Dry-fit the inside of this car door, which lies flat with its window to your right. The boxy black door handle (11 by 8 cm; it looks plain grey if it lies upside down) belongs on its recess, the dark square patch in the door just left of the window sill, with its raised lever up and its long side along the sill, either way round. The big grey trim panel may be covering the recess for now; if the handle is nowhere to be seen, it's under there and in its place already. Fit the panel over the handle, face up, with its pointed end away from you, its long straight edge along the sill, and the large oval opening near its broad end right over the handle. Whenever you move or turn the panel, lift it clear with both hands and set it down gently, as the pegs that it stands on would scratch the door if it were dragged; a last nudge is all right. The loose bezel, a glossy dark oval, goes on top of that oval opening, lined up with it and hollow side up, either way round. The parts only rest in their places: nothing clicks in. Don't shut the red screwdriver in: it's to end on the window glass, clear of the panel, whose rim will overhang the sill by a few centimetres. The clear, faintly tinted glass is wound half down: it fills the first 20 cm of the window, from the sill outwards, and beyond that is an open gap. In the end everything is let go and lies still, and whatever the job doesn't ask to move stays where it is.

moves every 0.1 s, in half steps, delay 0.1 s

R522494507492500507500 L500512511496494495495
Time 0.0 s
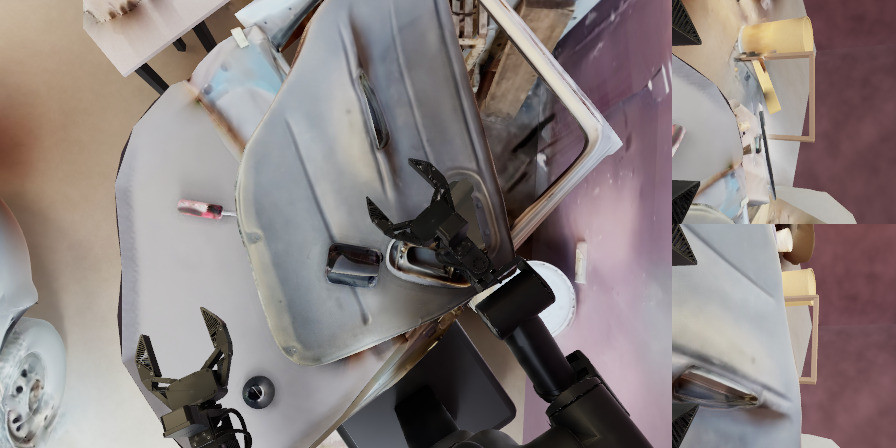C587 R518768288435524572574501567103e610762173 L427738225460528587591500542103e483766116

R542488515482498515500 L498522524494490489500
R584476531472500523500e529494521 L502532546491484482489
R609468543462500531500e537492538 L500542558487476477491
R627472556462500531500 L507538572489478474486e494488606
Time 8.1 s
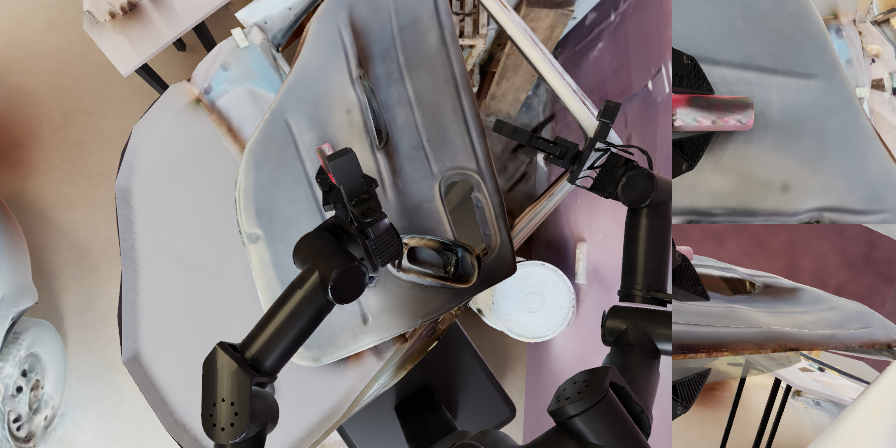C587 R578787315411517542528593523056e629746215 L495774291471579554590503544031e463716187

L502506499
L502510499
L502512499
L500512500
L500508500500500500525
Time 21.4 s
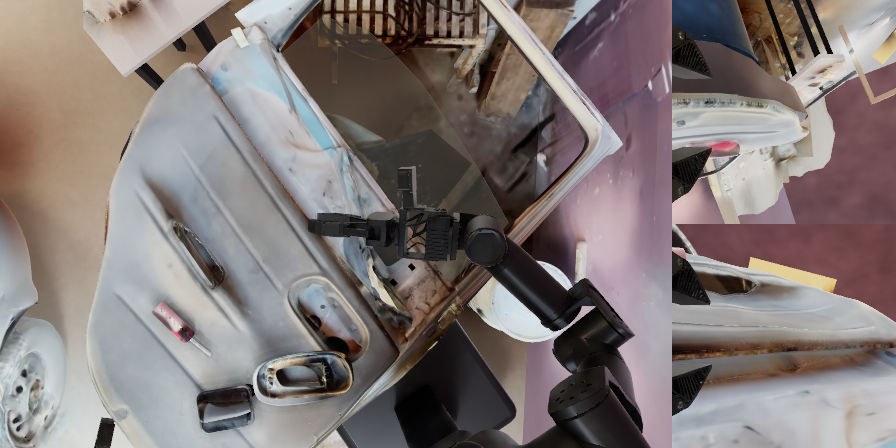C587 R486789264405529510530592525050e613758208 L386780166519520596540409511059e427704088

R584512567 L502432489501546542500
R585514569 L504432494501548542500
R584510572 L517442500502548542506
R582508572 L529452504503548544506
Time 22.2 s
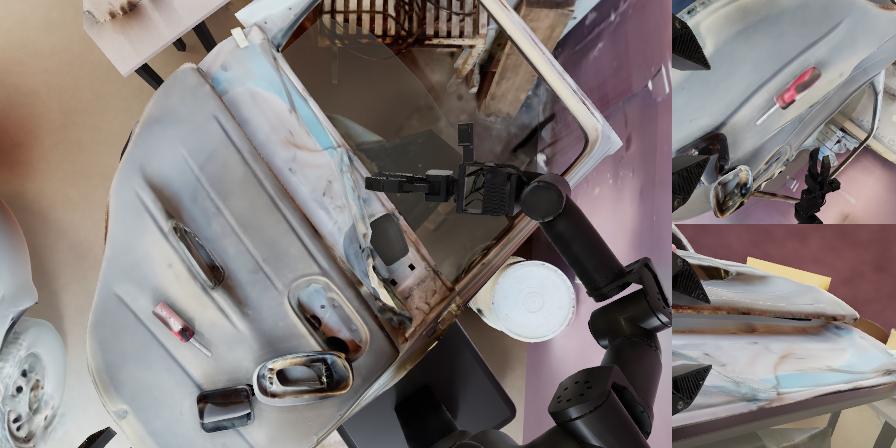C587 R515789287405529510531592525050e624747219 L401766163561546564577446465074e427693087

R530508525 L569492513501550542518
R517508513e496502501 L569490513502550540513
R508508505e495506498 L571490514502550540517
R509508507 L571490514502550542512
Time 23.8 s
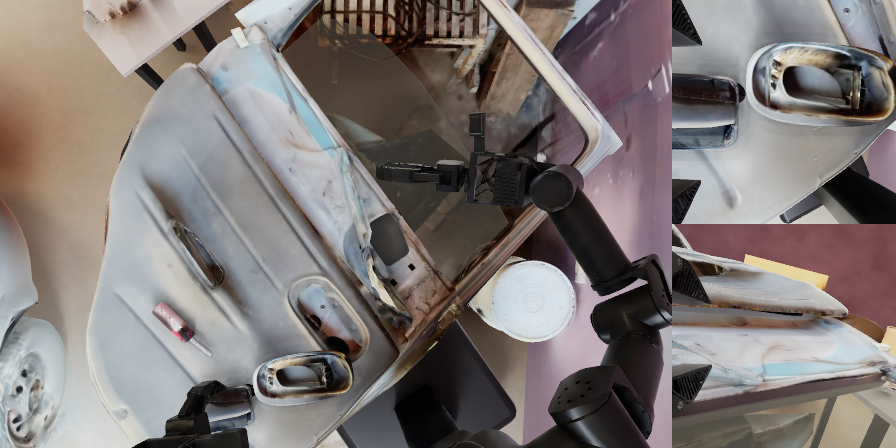C587 R519789291405530511531592525050e625746221 L447771172529596503516498401102e427686087

R505504502 L497502499
R503502503 L496502499
L496502499
hold
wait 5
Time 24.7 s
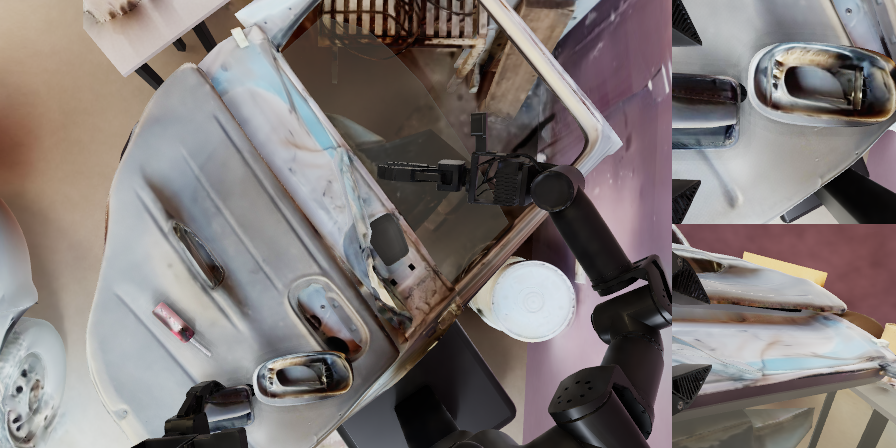C587 R520790291405530511532591524050e625746221 L447771172529596503516498401102e427687087

L502530499501502502500
L503558501
L509570497
L507566495
L504550494
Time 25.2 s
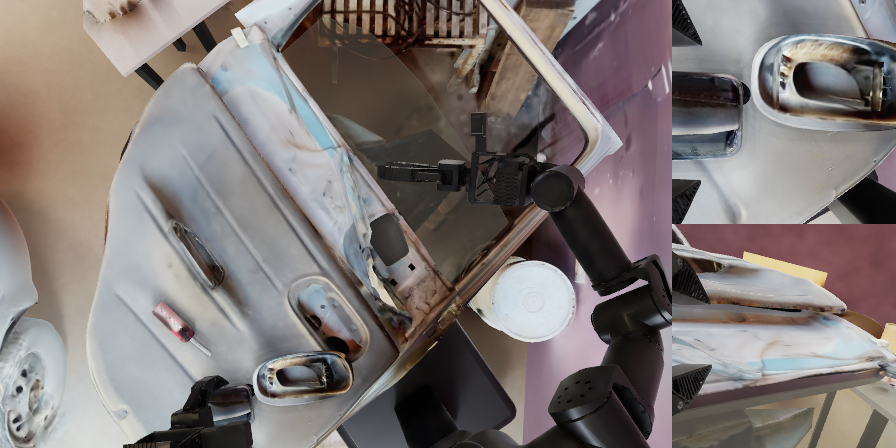C587 R520790291405530511532591524050e625746221 L446780172527596503516499401102e426691088

L503538497
L502520499500502500460
L504506499500502500460
L504500499500500500464
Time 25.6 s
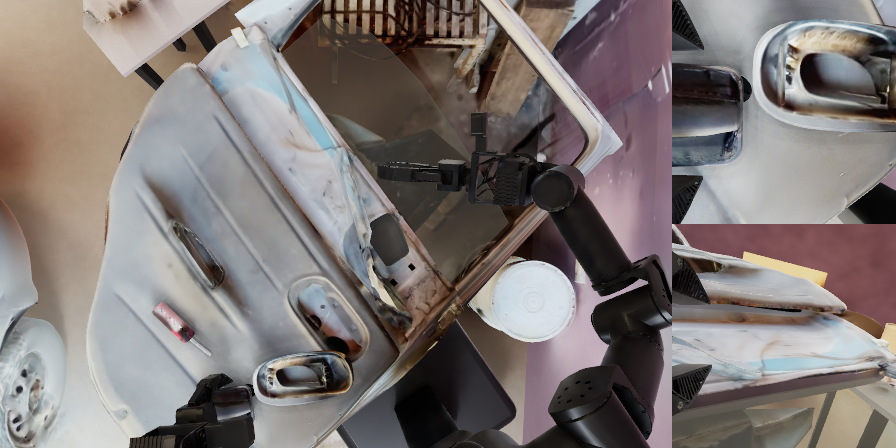C587 R520789291405530511532591524050e625746221 L446787172528596503515498401089e426695089

L504500499499500498481
L502498499500500500482
L500496500500500500482
hold
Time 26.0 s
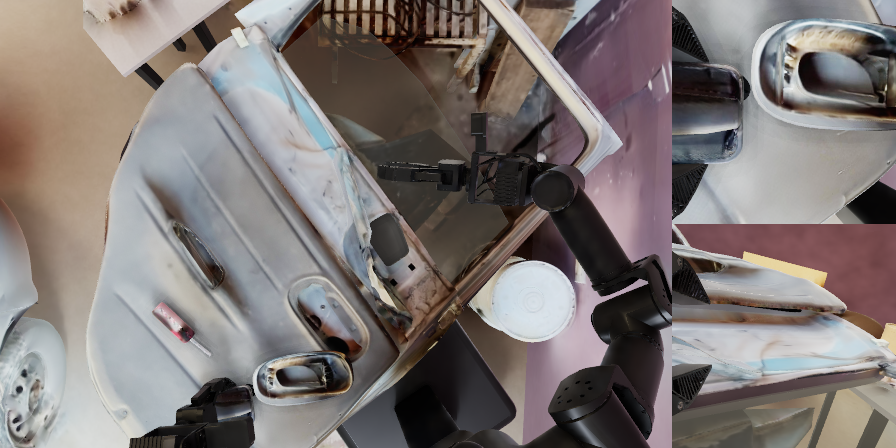C587 R520789291405530511532591524050e625746221 L447787172528596502515498401080e426695089

hold
hold
L496482501
L496466501
L494442506501498502490
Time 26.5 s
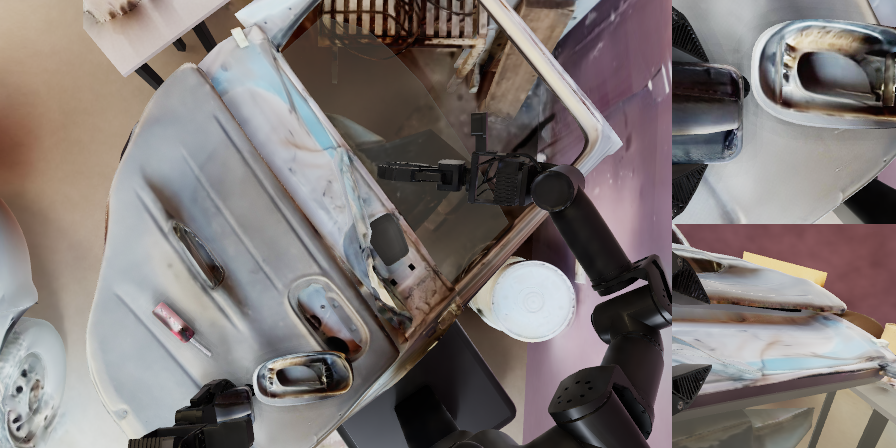C587 R520790291405530511532591524050e625746221 L447786171529596502515498401080e426694089

L493428511501496502490
L513444546503476497490
L535466579506458494490
L564480600509450488490
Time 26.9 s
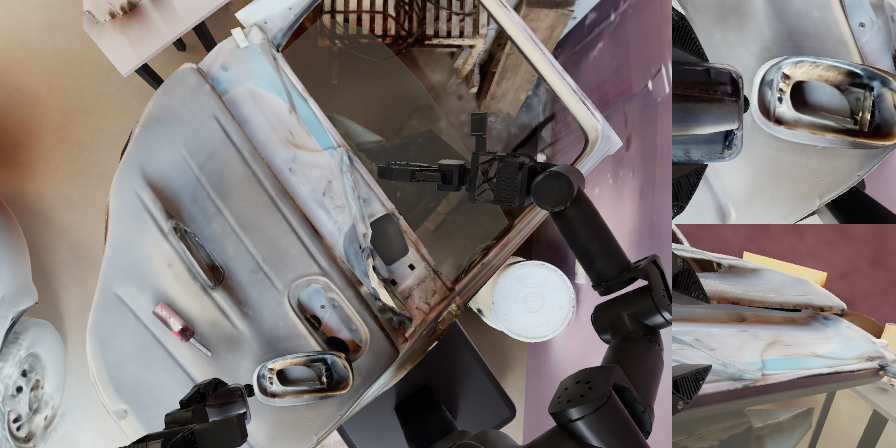C587 R520790291405530511532591524050e625746221 L447774176529596505529497404080e426694090

L571482608510448488490
L575482613512448485490
L576480615512446485490
L581482611510448486490
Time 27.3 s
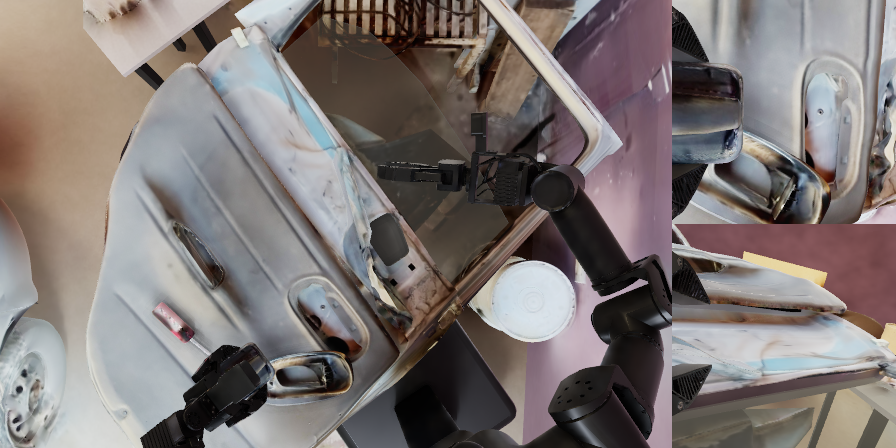C587 R520790291405530511532591524050e625746221 L458772196530593522566497425080e424714104

L581478607509450488490
L544482573505468496490e480460590
L552482583501454496490e492472612
L576478604500440494490e498470622
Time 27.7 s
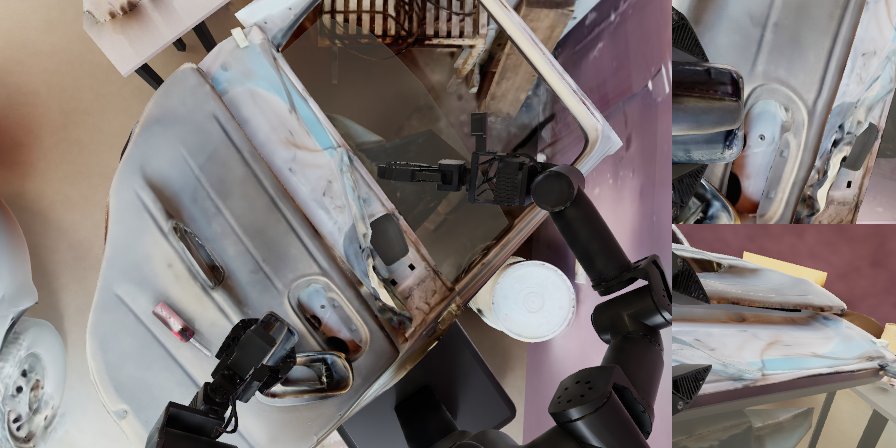C587 R520790291405530511532591524050e625746221 L469773210530590532580494441080e425723122

L605478624496428489490e508476640
L620480637490418489490e523486656
L627488643481408488490e543502670
L627504639471402489490e565516678
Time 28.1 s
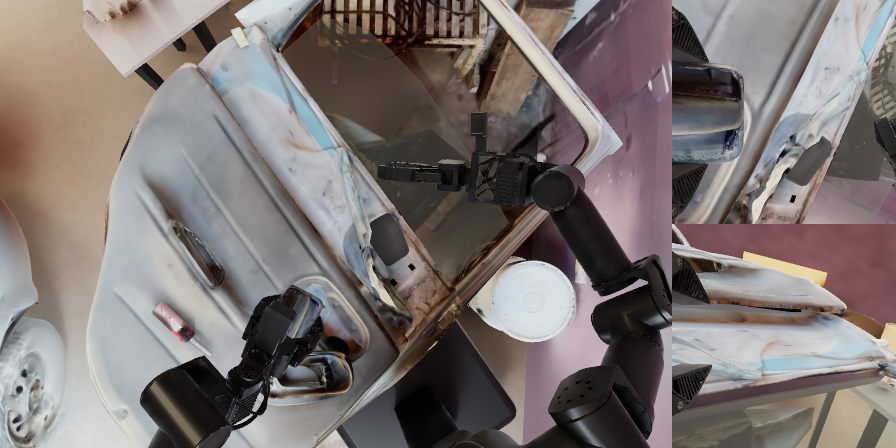C587 R520790291405530511532591524050e625746221 L482771225530585543590491457080e426722136

L626522629463402492490e587526681
L629538615457410494490e607530676
L631548591464424494490e615530652
L629540572478446493490e611526613
